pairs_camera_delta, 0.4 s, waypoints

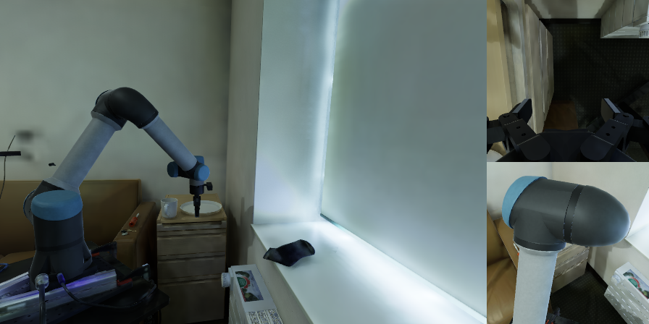R -245 270 1282, -2 99 12, 21 12 -97, 85. Camera 523, 2 -99 -13

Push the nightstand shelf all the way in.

done
